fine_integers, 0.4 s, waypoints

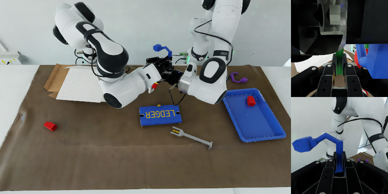R 462 81 351, -75 65 -12, 63 76 12, 14. L 441 17 268, -64 -75 -19, -74 66 -12, 14. Camera 1041 -46 876, -58 3 -82, 2 100 2
46205,8118,35089,-5009,-16602,-6193,1404,44103,1722,26829,6589,-16903,7134,1361

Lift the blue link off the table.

44601,6325,33458,-5079,-16534,-5924,21,44121,1731,26843,6590,-16900,7140,17
